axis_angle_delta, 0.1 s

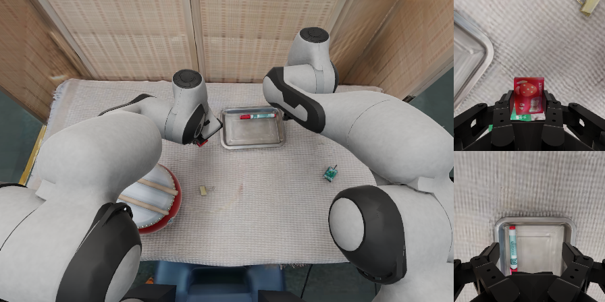R 713 -208 134, 1 -1 -100, -99 -12 0, 81. L 598 93 91, 1 1 -100, -71 71 0, 37. Camera 219 -14 889, 38 1 -92, 5 -100 2

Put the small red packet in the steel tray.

right position: 0.0 0.0 0.0; rotation: -0.20 0.98 -0.02 0.1
left position: 1.8 -3.8 -0.5; rotation: -0.01 0.32 0.95 3.0; gripper: 0.0
